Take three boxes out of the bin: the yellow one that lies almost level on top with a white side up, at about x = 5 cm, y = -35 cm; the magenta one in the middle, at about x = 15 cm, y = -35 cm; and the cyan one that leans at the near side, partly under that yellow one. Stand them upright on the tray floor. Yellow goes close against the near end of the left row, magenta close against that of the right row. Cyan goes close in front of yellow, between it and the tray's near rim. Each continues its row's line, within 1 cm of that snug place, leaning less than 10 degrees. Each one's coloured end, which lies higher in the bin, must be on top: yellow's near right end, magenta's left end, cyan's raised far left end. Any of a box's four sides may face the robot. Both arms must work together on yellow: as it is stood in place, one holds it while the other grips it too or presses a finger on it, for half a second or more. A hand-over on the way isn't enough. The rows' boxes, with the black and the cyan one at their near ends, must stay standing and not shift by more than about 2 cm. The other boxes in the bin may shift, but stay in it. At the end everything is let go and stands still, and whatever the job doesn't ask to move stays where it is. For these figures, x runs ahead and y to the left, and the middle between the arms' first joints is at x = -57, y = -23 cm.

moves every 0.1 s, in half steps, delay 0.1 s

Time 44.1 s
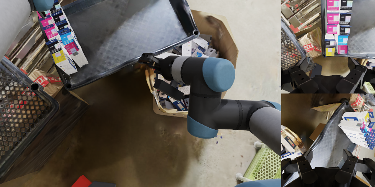C579 R509688313449581530427441534065 L417662338505599489590500543085

R568702559431554488500
R572710543430558481500
R575714525431558477500
R576710505431558476500
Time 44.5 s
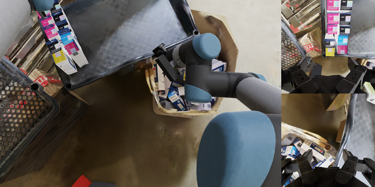C579 R522724323464593508443471577065 L417662338505599489590500543085

R575700485433556472500
R571686468438552468500
R565668455445546465500
R559648446450540466500
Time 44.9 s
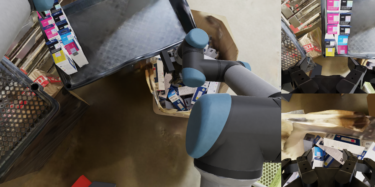C579 R535759321479595478472516595065 L417662338505599489590500543085

R551622445458534469500
R542596450466526473500
R531570458475520480500
R519546470484512487500
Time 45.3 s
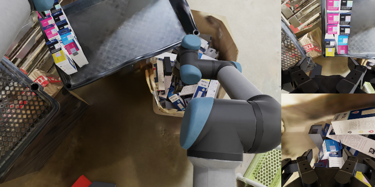C579 R544779312490590458497542591065 L417662338505599489590500543085

R509524483493506495500
R501510492
R501506496
R499504496
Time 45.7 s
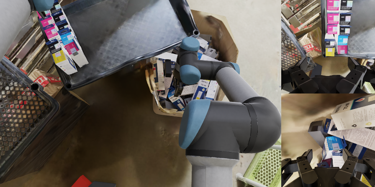C579 R546783310492588454503547588065 L417662338505599489590500543085

R499504496
R499504496
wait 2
R500514500
R500526500502498502500
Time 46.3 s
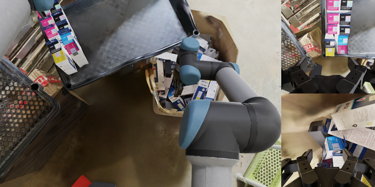C579 R546783309492588454503547588065 L417662338505599489590500543085

R502532502
R502530500
R502532502500498502500
R500534500
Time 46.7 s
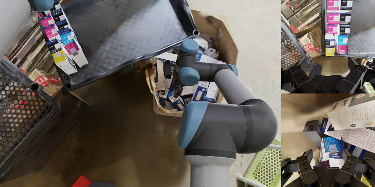C579 R546788309492588454501546589065 L417662338505599489590500543085

R500522500
R501520496500500502500
R501524494
R501522494
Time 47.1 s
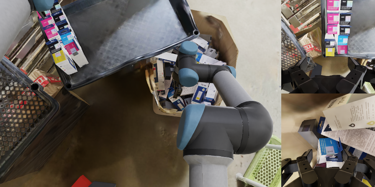C579 R546793309491588454500546589065 L417662338505599489590500543085

R499520492
R498520490
R497520491
R499512496
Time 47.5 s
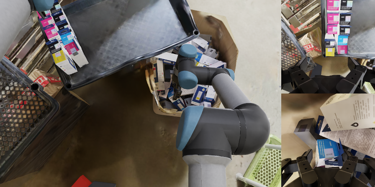C579 R546797307491588454500546589065 L417662338505599489590500543085

R500504500500500502460
R500502500500500502460
R500500500500500500460
R500500500502500500474
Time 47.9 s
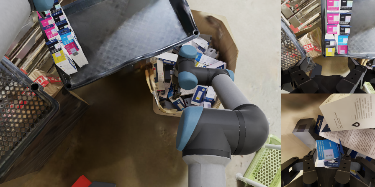C579 R546798307490588454500547588045 L417662338505599489590500543085

R500498500502500500475
R500498502502500500476
R502498500500500500475
hold
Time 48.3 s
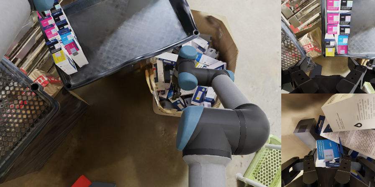C579 R546798307490588454500546589044 L417662338505599489590500543085

R501498504
R501498504
R501498504
R499480496503496505490
R496462489505490507490
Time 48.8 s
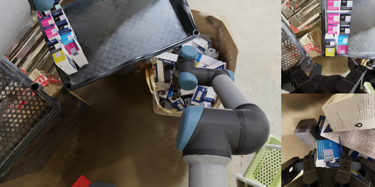C579 R546797306490588454499547588044 L417662338505599489590500543085

R492446483506486511490
R492442487506486511478
R492438489506488513478
R492438489506488513478
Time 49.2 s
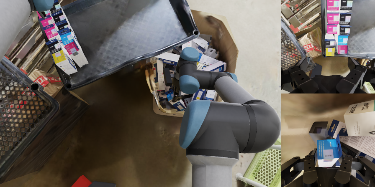C579 R544789302488589455490544589041 L417662338505599489590500543085

R488428496514500516490
R483416504519510519490
R482402513525522522490
R481398517525524524490
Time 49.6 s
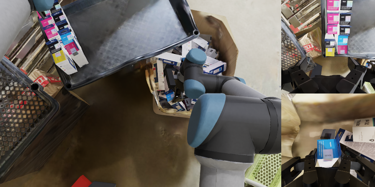C579 R542777301478590463487535593041 L417662338505599489590500543085

R483398518526526526490
R483396520526526526490
R483394520527528524490
R481390519525530522490
